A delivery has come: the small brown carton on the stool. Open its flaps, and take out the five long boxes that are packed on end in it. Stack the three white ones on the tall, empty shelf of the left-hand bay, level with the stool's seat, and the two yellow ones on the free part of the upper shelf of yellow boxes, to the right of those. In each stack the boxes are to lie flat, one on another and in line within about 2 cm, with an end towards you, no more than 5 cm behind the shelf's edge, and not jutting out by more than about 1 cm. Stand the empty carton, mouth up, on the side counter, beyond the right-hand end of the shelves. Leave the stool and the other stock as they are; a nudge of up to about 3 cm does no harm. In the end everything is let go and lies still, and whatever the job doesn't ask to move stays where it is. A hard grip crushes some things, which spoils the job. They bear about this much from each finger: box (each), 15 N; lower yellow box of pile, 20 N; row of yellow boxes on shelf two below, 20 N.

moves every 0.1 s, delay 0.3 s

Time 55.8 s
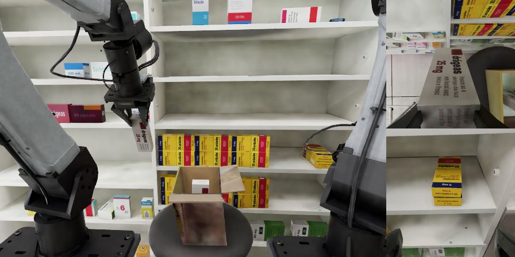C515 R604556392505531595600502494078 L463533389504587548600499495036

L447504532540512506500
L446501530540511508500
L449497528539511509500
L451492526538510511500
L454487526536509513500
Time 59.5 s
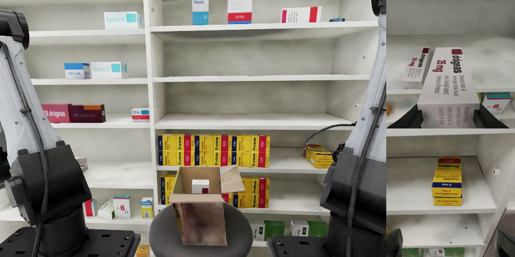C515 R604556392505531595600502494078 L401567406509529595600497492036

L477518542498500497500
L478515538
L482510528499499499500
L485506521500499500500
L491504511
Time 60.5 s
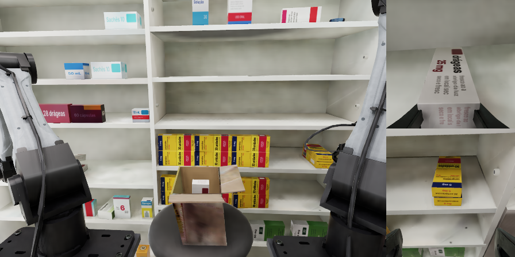C515 R604556392505531595600502494078 L386575432513525596599499486036

L499502503
L498502502
hold
hold
hold
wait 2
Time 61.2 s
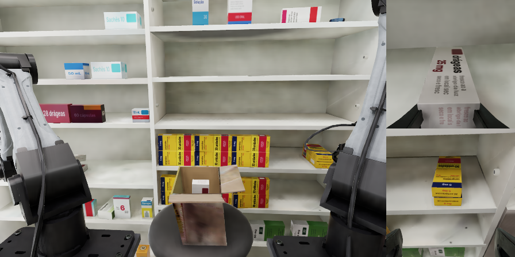C515 R604556392505531595600502494078 L385575433513526596599498487036

L499501501501500501500
L499504501502500502500
L498510500502500502500
L498513498502500503500
L499514497501500502500
L500516496500500500500
L500514496
L501512496
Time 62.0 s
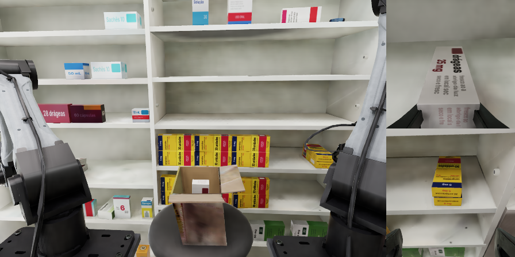C515 R604556392505531595600502494078 L385580433513526596599498487036

L501508496498500499531
L501506496499500499531
L501505496499500499517
L500504497
L500501498
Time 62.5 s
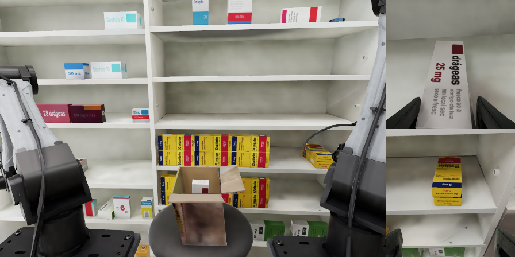C515 R604556392505531595600502494078 L386582433513526596599499487057

L500501498
L500495489501501502500
L501489480503503504500
L501487463501503502500
L498480455502502502500
L499460449500500502500
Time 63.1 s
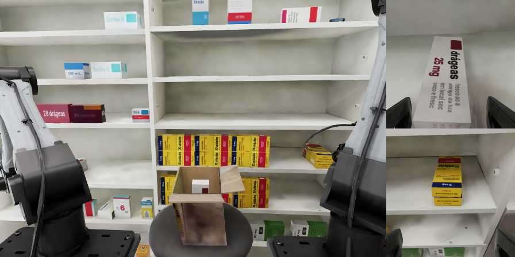C515 R604556392505531595600502494078 L386584431513527595599497487066

L502447448498497501500
L517442448491496501495
L529446449485496500495
L551461454475498499495
L565476457468498498495
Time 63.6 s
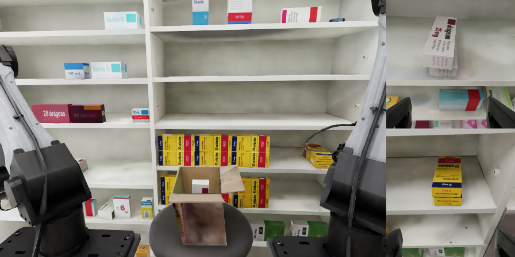C515 R604556392505531595600502494078 L387578410509533594599493493065

L573487457463497496495
L578493456460497494500
L572489456460494496500
L567484455460492497500
L566484455461489498500
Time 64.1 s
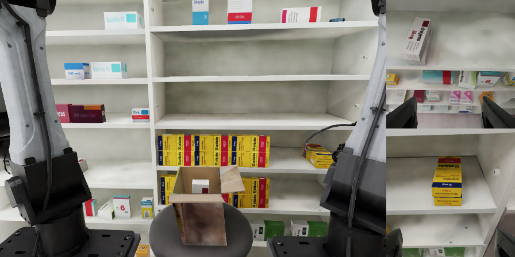C515 R604556392505531595600502494078 L406557396505556583600496497056

L562481457463487500500
L563486459463487501500
L563489460463486502500
L563491464465487503500
L564490467468487504500
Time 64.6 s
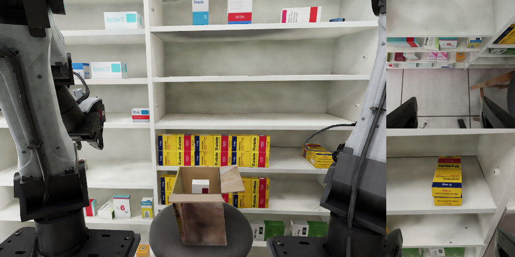C515 R604556392505531595600502494078 L437546388505583556600497495056

L566490469469488504500
L569490471470489503500
L570491474471490503500
L571491475471492503500
L571498480475494502500
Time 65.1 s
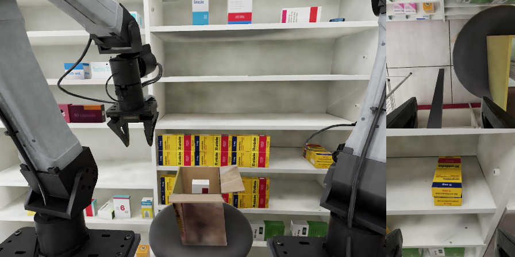C515 R604556392505531595600502494078 L470542380505598517600496493056

L569505485478496502500
L544526488486497502500
L520543491492498502500
L499537490496497503500
L495524493497498503500
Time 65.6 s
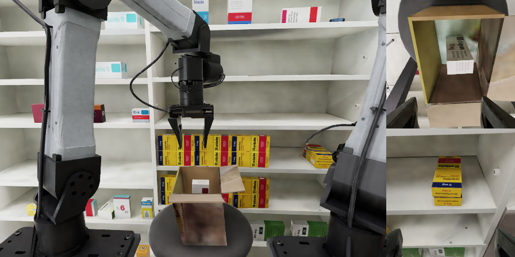C515 R604556392505531595600502494078 L502545378503599488600497494056

L498509497
L498502497
L497500495
L496500494
L495499494
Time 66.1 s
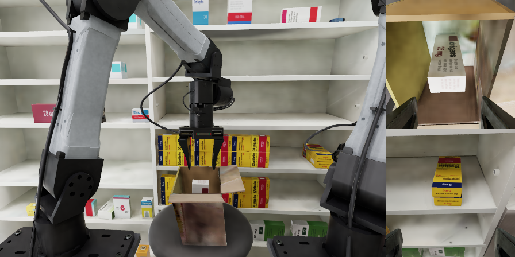C515 R604556392505531595600502494078 L505556376501598482600499495056

L496499495
L497498496
L497498497
L498498498
L499498499
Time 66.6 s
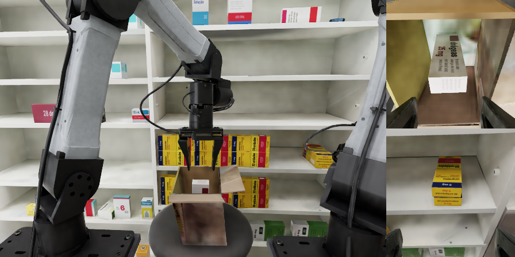C515 R604556392505531595600502494078 L505557375500598481600499496056

hold
hold
hold
hold
hold
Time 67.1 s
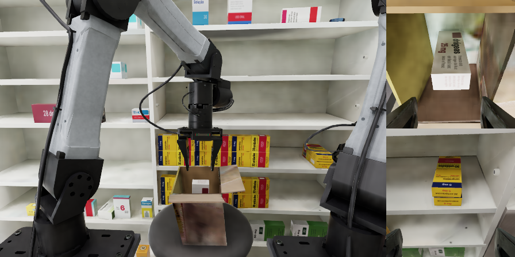C515 R604556392505531595600502494078 L504557375499598480600500496056

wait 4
L504506501502499499500
L507513502503499497500
L506524502503499497495
L506532501503500498495
L505531500502500499495
L503530498500500500495
L502523499499500501495
L502516500
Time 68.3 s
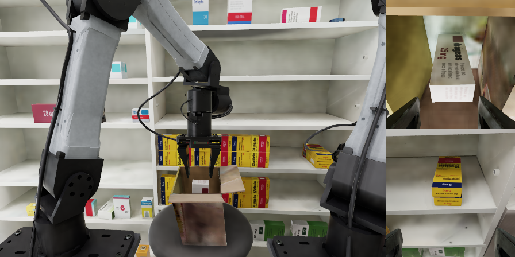C515 R604556392505531595600502494078 L504562374500598481600499497051

L502511501
L502509501
L502509500
L502509500
L501508499
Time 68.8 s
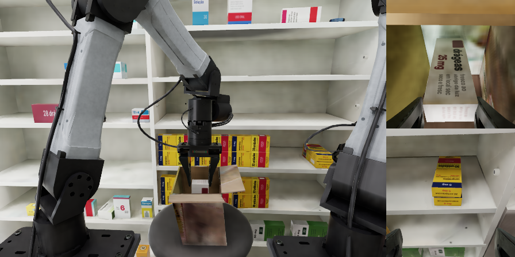C515 R604556392505531595600502494078 L504566374500598481600500498045

L501505499
L500502499
hold
hold
hold
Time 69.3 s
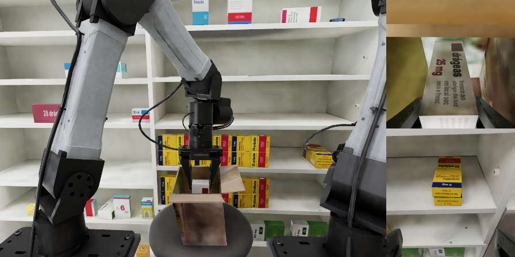C515 R604556392505531595600502494078 L504568374500598481600500497045

hold
L500500499500500500495
L500500500500500500495
L500500500500500500495
L500500500500500500495
L500500500500500500495
hold
